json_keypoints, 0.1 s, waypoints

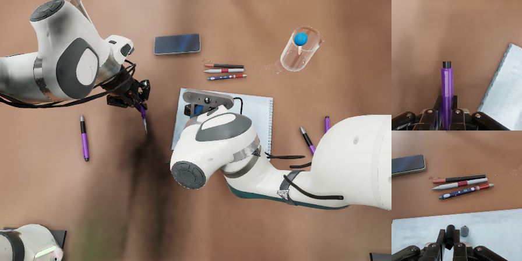R 447 64 50, 74 -13 -66, -16 -99 1, 13. L 418 268 68, -8 -31 -95, 32 -91 27, 14. Camera 111 90 748, 33 2 -94, 6 -100 0
{"right": {"points": [357.3, 79.5, 128.2, 449.2, 80.7, 49.3, 443.9, 47.7, 49.7]}, "left": {"points": [427.0, 305.4, 181.9, 423.1, 253.1, 72.7, 412.4, 283.9, 63.6]}}

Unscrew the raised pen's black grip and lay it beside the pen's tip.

{"right": {"points": [352.5, 82.2, 103.5, 444.2, 77.0, 25.6, 440.8, 56.9, 25.7]}, "left": {"points": [421.8, 285.0, 164.9, 420.1, 262.8, 46.6, 418.1, 282.6, 44.6]}}
